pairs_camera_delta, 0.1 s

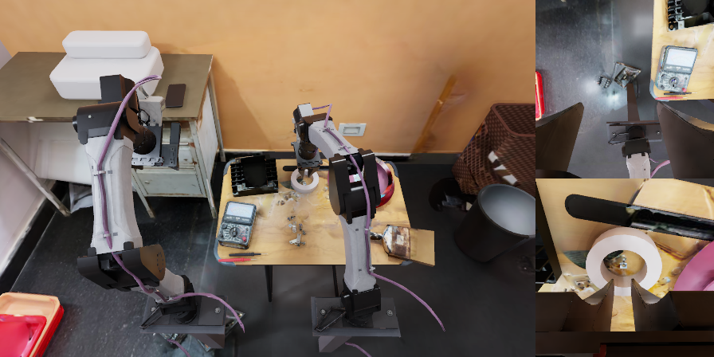R 126 -17 1042, -3 38 92, 99 -12 8, 20. L -266 -35 754, 5 10 99, 100 3 -5, 87. Camera 905, -3 -57 -82

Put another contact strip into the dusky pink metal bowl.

R: position x=-15 y=+48 z=-55 rotation rx=-1.9 ry=+2.1 rz=+3.4 grip=-1 | L: position x=+0 y=+0 z=+0
